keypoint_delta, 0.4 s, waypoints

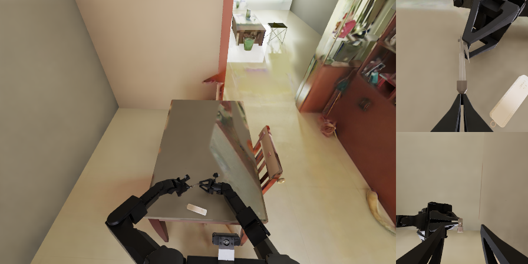R 10 1126 607, -98 -1 20, -1 100 1, 45. L -76 1112 579, 64 70 32, 44 0 -90, 3. Camera 1222, -1 71 70, 100 1 0

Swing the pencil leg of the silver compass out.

R502500500500509500501490500 L500500500498501504502501496
